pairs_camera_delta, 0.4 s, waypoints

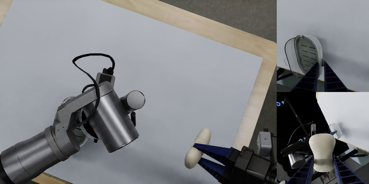R 126 128 903, -84 -41 34, 1 62 78, 44. L -116 81 1051, -20 9 97, 95 24 18, 16. Camera 1125, 0 -19 -98

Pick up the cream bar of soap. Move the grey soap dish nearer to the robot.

R: position x=+0 y=-11 z=-19 rotation rx=+7.8 ry=-8.7 rz=-2.2 grip=-14 | L: position x=+12 y=+23 z=-3 rotation rx=+0.3 ry=-0.8 rz=-4.6 grip=-16
